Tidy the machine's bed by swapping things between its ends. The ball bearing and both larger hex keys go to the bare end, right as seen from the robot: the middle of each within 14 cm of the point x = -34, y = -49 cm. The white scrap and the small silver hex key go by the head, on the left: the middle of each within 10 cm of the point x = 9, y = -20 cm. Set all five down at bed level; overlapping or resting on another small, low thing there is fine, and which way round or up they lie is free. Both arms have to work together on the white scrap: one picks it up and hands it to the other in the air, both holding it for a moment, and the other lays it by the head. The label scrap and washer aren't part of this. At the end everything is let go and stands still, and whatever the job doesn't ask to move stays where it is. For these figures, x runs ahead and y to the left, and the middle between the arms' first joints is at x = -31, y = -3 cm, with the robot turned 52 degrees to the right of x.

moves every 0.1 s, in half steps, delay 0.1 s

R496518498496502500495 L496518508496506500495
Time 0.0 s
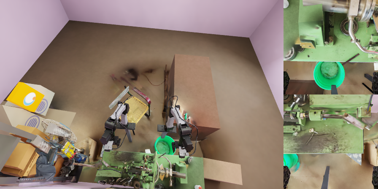C559 R437793300497589454400500507094 L575793289496588453400499506094

R490536496490502502495 L490536518492510502495
R478576492476506504494 L479576540480524504494
R466592482460508507494 L469594552466536506494
R456602471446510511494 L459606555454546509494
R451596451436508513494 L452602539446554509494
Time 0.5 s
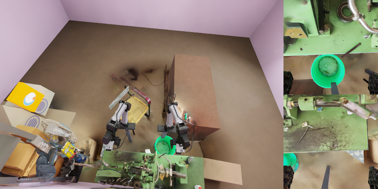C559 R435812304495589454401501512085 L573811299491588453401497514085

R449594437430506515494 L444606513444568513494
R445586429426506517494 L436610497444580515494
R443576417424506519494 L428602467444594521494
R441564405422506521494 L423594447444602523494
R441546387424504521494 L423578427446600523494
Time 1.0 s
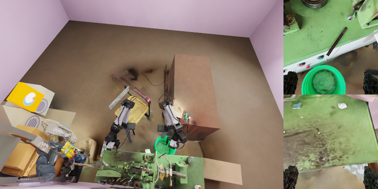C559 R428847302488576436402501520075 L564841307462576447414491550074

R436534373424506523494 L427570421446594523494
R442512369430504521494 L433548423446568515494
R446496369436504521494 L437528427450546511494
R459474385444502519494 L451504437458526509494
R500500500500500500494 L500500500500500500494
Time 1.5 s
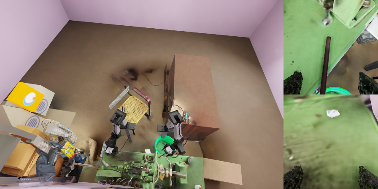C559 R421866290482562424403501523064 L554860295434564460444494583063

R500500500500500500494 L500500500500500500494
R500500500500500500494 L498498506502500502494
R500500500500500500494 L490498506502502504494
R500500500500500500494 L492498506502502504494
R500500500500500500494 L492498506502502504494
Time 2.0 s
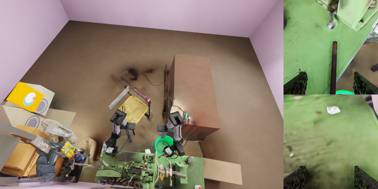C559 R421866291482563424403501523054 L554861293435564458445498583052

R500500500500500500494 L492498506502502504494
R500500500500500500494 L492498506502502504494
R500500500500500500494 L492498506502502504494
R500500500500500500494 L492498506502502504494
R500500500500500500494 L492498506502502504494
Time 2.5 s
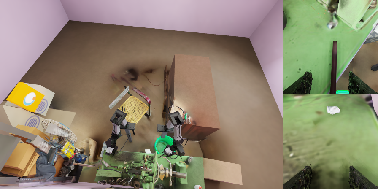C559 R421866291482563424403501523043 L554861293435564459445498583042

R500500500500500500494 L494498506502502504494
R500500500500500500494 L494498506502502504494
R500500500500500500494 L494498506502502504494
R500500500500500500495 L496498504502502504494
L496498504502500504494
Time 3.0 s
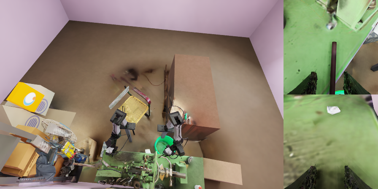C559 R421866291482563424403501523033 L554861293435564459445498584031

L496500504502500502494
hold
hold
hold
hold
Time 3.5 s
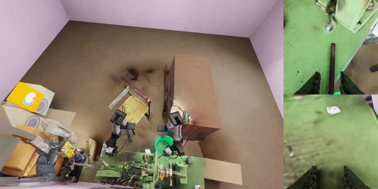C559 R421866291482563424403501523032 L553860293434563459445497584024

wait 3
R498482498494500502500 L492504498502504502500
R498466494490500506500 L484508494504508502500
R496450492484500508500 L478512490506512502500
R496440490482500510500 L478512482506512502500
R498458494486500508500 L484510472504510500500
R500476498492500504500 L488514468504510500500
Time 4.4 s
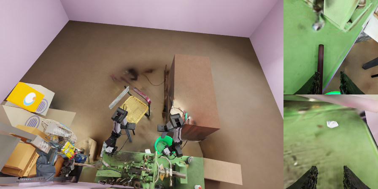C559 R421860289480557420403499523032 L549864295430564468451491587024

R502492502 L496514472504506500500
R502490500 L502512476504502500500
R500490498 L506516486504500498500
R500488498 L506516486504500498500
R496488484492500502500 L506512484502500496495
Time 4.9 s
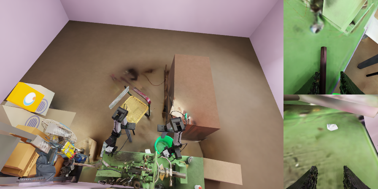C559 R421859290480556420403498523032 L547866293428563473454485588024

R490490472486500502500 L508512486502500496495
R485492454480500504500 L512500492502500494494
R481494442474500504500 L512486494502500494494
R481488438474500504500 L520470504500500492494
R479476434474500506500 L528452510496500492494
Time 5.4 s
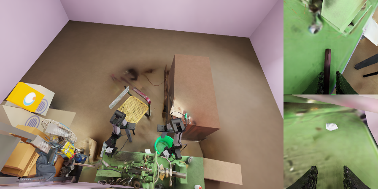C559 R420863287480554418403499524032 L546866293426563475455481587015

R481470438476500506500 L528450508492500492495
R485476446480500506500 L530460504494500492495
R490482462486500504500 L522478500496500494495
R492484472488500502500 L518486494496500494495
R492482476490500502500 L516486488494500494500
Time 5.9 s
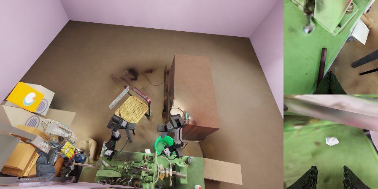C559 R418862281479548415403499523032 L548860297427564476455481587001

R492486478492500502500 L518486484492500492500
R492488480492500502500 L518486482490500492500
R494488480492500502500 L518486480488500492500
R496490484494500500500 L516490482490500492507
R498494490 L510496490494500494500
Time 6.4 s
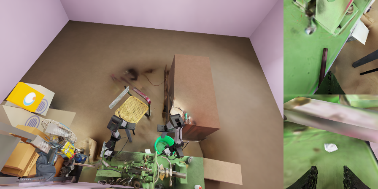C559 R417861279479545413403499523032 L549859296427564475455483588000

R500496494 L506502496
L504502500
hold
hold
hold
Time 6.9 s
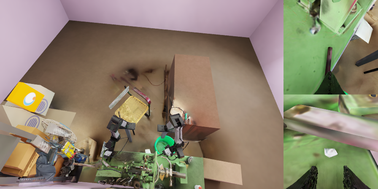C559 R417860278479544413403500524032 L550859295428565474455485588000

hold
L488502496500500500518
L476504492498500500518
L470508488490504498516
L468514486482506496506
L474520490480506494500
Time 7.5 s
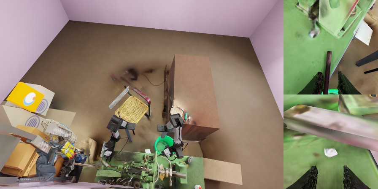C559 R417860278479544413403500524032 L548858294429565474456487589021

L478520492478506492500
L482516488474506492500
L482514486472508492500
L484514486474508494500
L484514488476508494500
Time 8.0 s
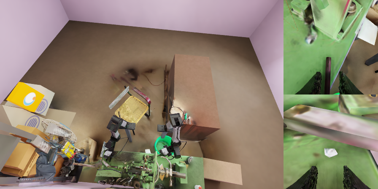C559 R417860278479544413403500524032 L545861294430565470460499592022

L488512492482506496500
L490510494486504496500
L492508496490504498500
L490508500492504498500
L490508502494504500500
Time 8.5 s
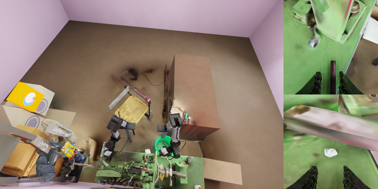C559 R417860278479544413403500524032 L544862292431564467461505592022

L490508502494504500500
L492506500
L496504498
L498504498
hold
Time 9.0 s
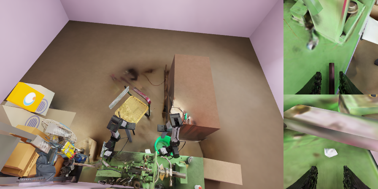C559 R417860278479544413403500524032 L543862292431563466462509592022

L498504502
L498504504
L498504504
L500504504
hold
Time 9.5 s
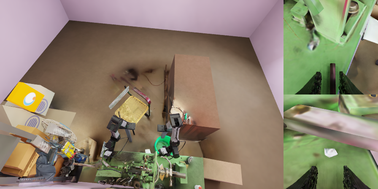C559 R417860278479544413403500524032 L543863292430563466463509592022

hold
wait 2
R498508490 L498506502504500500500
R494516480502498500500 L498512500506500500500
R492520472 L498516500510500502500
R492518470502498500500 L498516496510500502500
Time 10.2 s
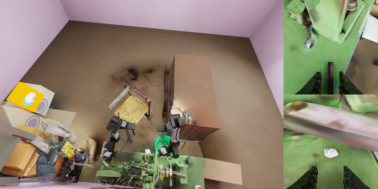C559 R417862276479545413403500523032 L543864293430564468463506593022

R494510474 L498512492506500500500
R494506476 L498506486504500500500
R496506480 L500504484
R496510480 L502510486504500500500
R496512486 L504510488
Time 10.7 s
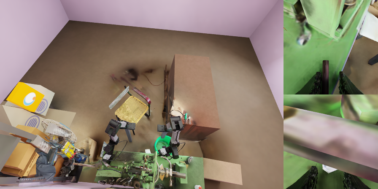C559 R415864270480545413402500522032 L542867293429564471464502593022

R496514492 L504510490506498496500
R496514498 L508510494506498494500
R496512498502500500500 L508510494506496492500
R496512500 L508510494506496492500
R498512504 L508510494504496492500
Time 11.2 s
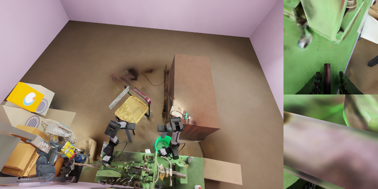C559 R415865268481545413402500521032 L542867293427562471464501593022

R500512506 L508510494504496492500
R500512506 L508510496504496494500
R500512506 L508508498504496496500
R500512506 L506508500504496496500
R500512506 L506508502504498496500
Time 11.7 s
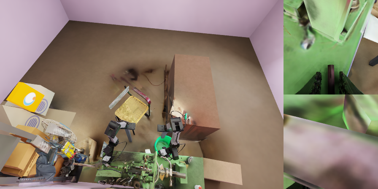C559 R415865267481544412402500521032 L542867292428563471464502593022

R500512508 L506508502504498496500
R500512508 L506508502
R500512508 L506508504
R500512508 L506508506
R500512508 L504508506
R500512508 L504508506
R500512508 L504508506
R500510508 L504508506504498498495
R500510510 L506508506504498498495
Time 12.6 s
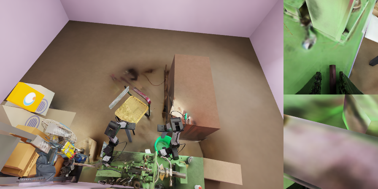C559 R415865267481544412402500521032 L542867291428563471464502593022

R502508512 L504508506504498498494
R502506512 L504506510506498498494
R502508512 L502506510506498498494
R502508512 L502506512506498500495
R504508512 L500506514506500500500
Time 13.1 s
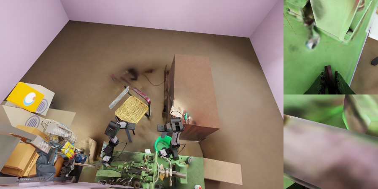C559 R415865267481544412402500521032 L542867290429564470464504593012

R504508512 L500506514506500500500
R504508512 L500506516508500500500
R504508512 L500506516508500500500
R504508510 L500506516508500500495
R502506510 L500506516508500500495
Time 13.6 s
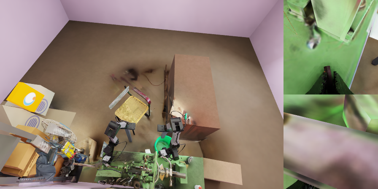C559 R415865268481544412402500521032 L543867290429564470464504593009

R502506508 L500506516506500500495
R502506508 L500506516506500500495
R500506506 L500506516506500500495
R500506504 L500506516506500500495
R500506504 L500506516506500502507
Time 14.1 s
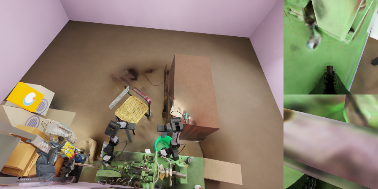C559 R415865268481544412402499521032 L543867290429564470463504593006

R500506502 L498506516506500502500
L498506516508500500500
L498506516506500500500
L500506516506500500500
L500506516506500502500
L498506516506500500500
L498506516506500500500
L498506516506500500500
L500506516506500500500
L500506516506500500500
L500506516506500500500
L500506516506500500500
L500496514506500500500
R500504498 L502484514506500500500
R498504496 L504468516506500500500
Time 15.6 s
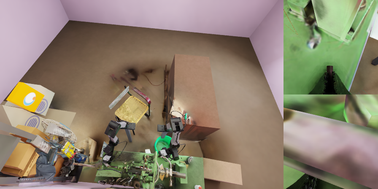C559 R415865268481544412402499521032 L543867290429564470463504593007

R498504494 L504452518506500502500
R498504494 L500446514
R498504496 L498440504494504508500
R500504496 L494442488486504510500
R500504496 L492442476480504512500
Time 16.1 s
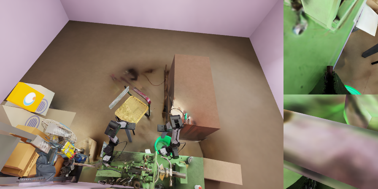C559 R415865268481545413402499521032 L545866296434571477461494592007

R500504496 L490444472478506514500
R500504496 L488444468476506514500
R500504496 L488444466476506514500
R500504496 L488444466474506514500
R500504496 L488450470476506514500
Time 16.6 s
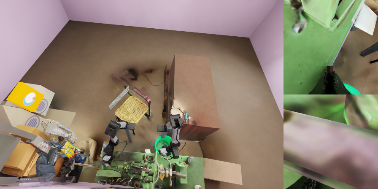C559 R415865268481545413402499521032 L545865296435572476461495592007

R500504496 L486460482484506516500
R500504496 L484474490490506514500
R500504496 L486482494494504512500
R500504496 L490488498496502508500
R500504496 L494494498498502506500
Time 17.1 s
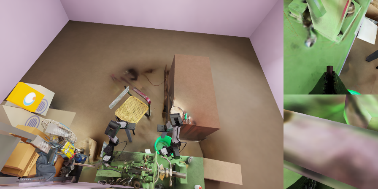C559 R415865268481545413402499521031 L544860293431567473463500593007

R500504496 L496496498
R500504496
R500504496
R500504496
R500504496
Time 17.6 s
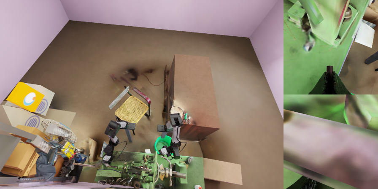C559 R415865268481545413402499521031 L543859293429565473464499593007

R500504496
R500504496
R500504496
R500504496
R500504496
R500504496500500500495 L502502500500500498508
R500504496500500500495
R498504498500500500495
R496504498500502500495
R496504498500502500495
R496504498500502500495
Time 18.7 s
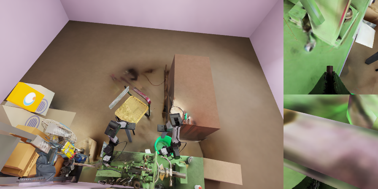C559 R416865268482545412402500520024 L543859293429565473464500593007

R496504498500502500495
R496504498500502500495
R496504500500502500495
R498504502500502500495
R498504502500502500495
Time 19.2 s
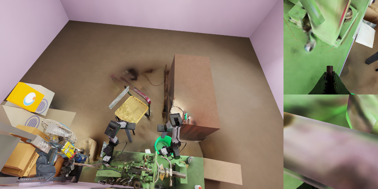C559 R415865267482545412402500520019 L543859293429565473464500593007

R502498514500504500508 L502500520
R504494526 L500496538
R507480548498506502500 L483480566500496500500
R507464568496508502500 L463474594504492502500
R493442562490510504500 L423464595512486502500
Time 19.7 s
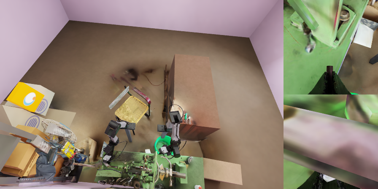C559 R416865271481546413402500521018 L543856296430564468464507593007

R475428546484512508500 L393460581518482504500
R474428516480508510500 L371474558524478506500
R482428498478504510500 L370490528524470504500
R490428484476500512500 L366504498520464502500
R492428480474498512500 L362500474512462502500
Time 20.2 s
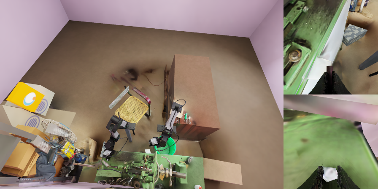C559 R415865281477551417404501528019 L517847313429565474469503595007

R492428480474498512500 L353484446500462506500
R492428480474498514500 L345468428492464512500
R492432480474498512500 L345464420486468516500
R492442480478498510500 L347474424488472516500
R494454482480498510500 L353486426490478514500
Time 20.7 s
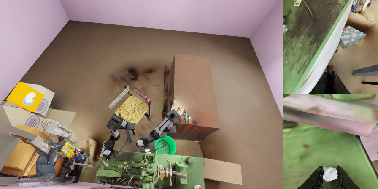C559 R414862281476548416404500528019 L488850309435571472460499592007

R494462484484498508500 L357494428492482512500
R496468488486500506500 L363500426492484512500
R498476490490500504500 L367506428494488510500
R498484494492500504500 L373514434494490508500
R500492496 L375520438496492508500
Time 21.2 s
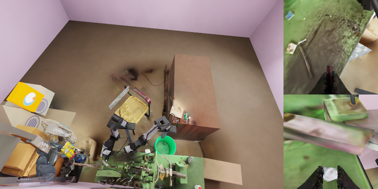C559 R413857279474542413404498528019 L460852296434568467455500590007

L401538455498492504500
R502504500 L426556469500492500500
R502508502 L456570483502492498500
R502508502 L466570488502494498500
R502508502 L478556492500494500500
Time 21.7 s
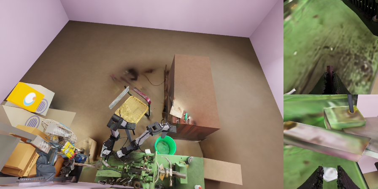C559 R413856279473539412404497528019 L443860288434567466455500589007

R502508500 L482536492498494504500
R502506500 L482514494496494506500
R502506500 L482502492494494508500
R500506502 L482502494494494508517
R500506502 L482504494494494508517
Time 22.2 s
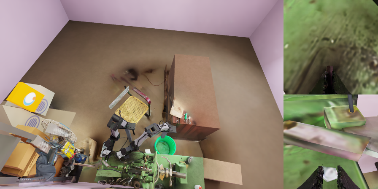C559 R413856279473539412404497528019 L443865288435569467455500589010

R500506502 L484504496496494508510
R502506500 L486506496496494506500
R502506500 L488508498498496504500
R500506500 L494506498
R500504502 L500482498
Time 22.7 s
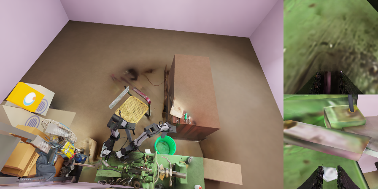C559 R413856279473539412404498528019 L441866287434566465453500588023

L506462502
L526436516492506502500
L544412527484512502500
L575396545472524506500
L585386551458534511500
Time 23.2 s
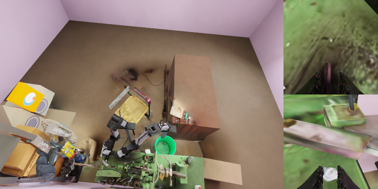C559 R413856279474540412404498528019 L445863290434566464454502589023

L595394551444544515500
L597404549434552517500
L588418537432554517500
L578424523430552517500
L550430515440544517500
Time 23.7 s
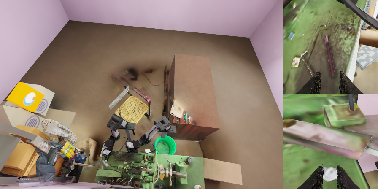C559 R413856279474540412404498528019 L465852299424553463475528593023

L532440518452538515500
L514448516466528512500
L508458514478520510500
L508466512486514508500
L512470512492512506500
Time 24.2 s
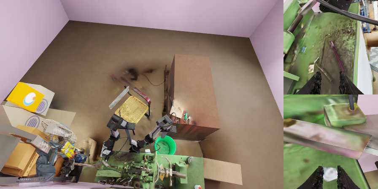C559 R413856279474540412404498528019 L469847300416542465486546588023

L514476512494510504500
L514478512496508504500
L510480508496506504500
L506490506
L504500504
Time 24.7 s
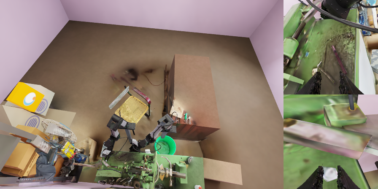C559 R413856279474540412404498528019 L470843301414539467488549587023

L502504502
hold
hold
hold
R504494514
R510488530
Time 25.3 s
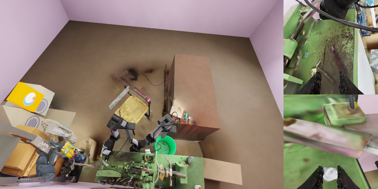C559 R413857279474540412404498528019 L470843301414539468489548587023

R521472546502488500500 L500500498498502500500
R523456552504476500500 L500500498496502502500
R529452542508460500500 L498500498488508504500
R542470533514444498500 L498502500484512506500
R560494523522432492500 L496508500476518508500
